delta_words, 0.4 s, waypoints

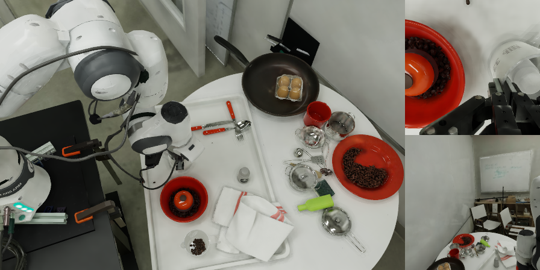R -76 1157 496, 0 100 2, -7 -2 100, 8. Camera 1252, 0 89 46, 100 0 0

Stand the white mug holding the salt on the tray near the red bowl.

R up 2 near 2 tipaway 0 close 8
